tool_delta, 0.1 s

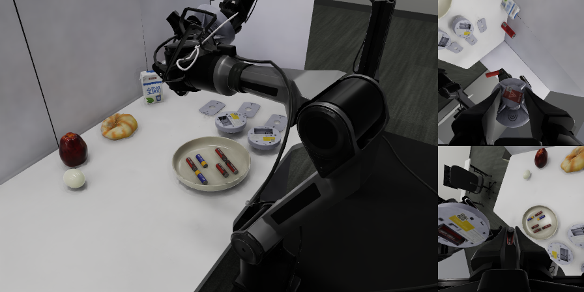R -1 317 817, -46 65 -60, 0 68 73, 13. L -32 274 724, 10 17 98, -69 -70 19, 43. Camera 651, 0 60 80, 100 1 0

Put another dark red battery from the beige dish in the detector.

R511438450514519470487 L500500500500500500477
